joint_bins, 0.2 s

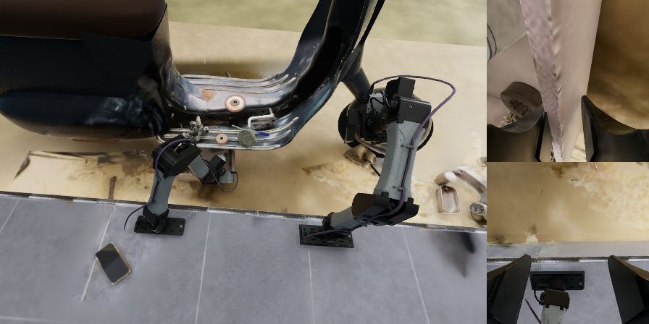R joints -12 85 109 -88 -5 -10, 267 -388 231, 45 -1 -89, -1 -100 1, 87. L joints -37 124 41 14 -14 52, 297 201 -203, 42 -2 -91, -90 -7 -42, 28. Camera -197 -7 866, 49 2 -87, 6 -100 1

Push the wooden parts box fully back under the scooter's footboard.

128 128 128 128 128 128 255 122 122 130 116 124 120 170
